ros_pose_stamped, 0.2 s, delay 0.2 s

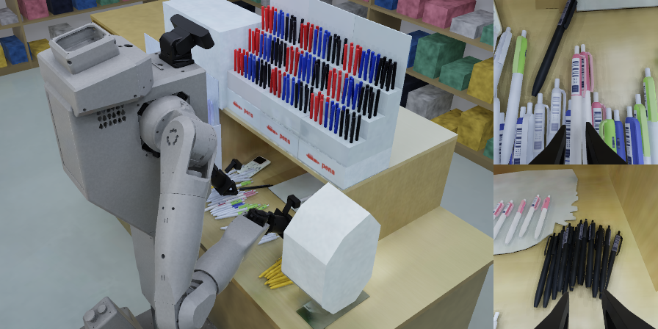R 388 -230 105, 86 -5 -50, -6 -100 0, 27. L 374 131 38, 64 -9 -76, -13 -99 1, 16. Camera -575 -1241 1306, 49 66 -56, 81 -59 0
right_pose: {position: {x: 0.3883, y: -0.2303, z: 0.1050}, orientation: {x: 0.866, y: -0.027, z: 0.498, w: 0.013}}
right_gripper: {position: 0.0268}
left_pose: {position: {x: 0.3737, y: 0.1309, z: 0.0382}, orientation: {x: 0.937, y: -0.061, z: 0.343, w: 0.026}}
left_gripper: {position: 0.0164}

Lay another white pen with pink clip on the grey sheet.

right_pose: {position: {x: 0.3881, y: -0.2301, z: 0.1048}, orientation: {x: 0.866, y: -0.026, z: 0.499, w: 0.013}}
right_gripper: {position: 0.0274}
left_pose: {position: {x: 0.3748, y: 0.1311, z: 0.0226}, orientation: {x: 0.937, y: -0.065, z: 0.343, w: 0.024}}
left_gripper: {position: 0.0052}
